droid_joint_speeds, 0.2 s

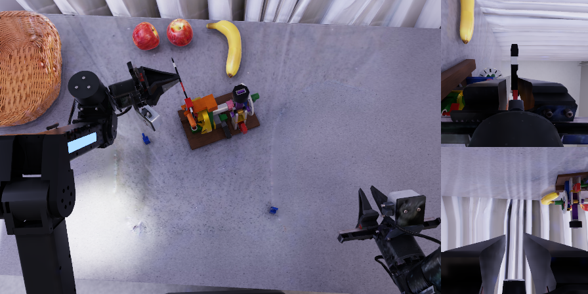R joints -26 34 12 -5 -28 -15, 259 -287 190, 91 9 -41, -10 99 0, 21. L joints 0 147 87 62 71 87, 544 90 159, 32 -95 0, 1 0 100, 11. Camera 156 -5 766, 34 -1 -94, -3 -100 0

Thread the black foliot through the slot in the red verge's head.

[0.00, 0.00, 0.00, 0.00, 0.00, 0.00, 0.76, -0.02, -0.07, -0.16, 0.08, -0.01, 0.00, 1.00]
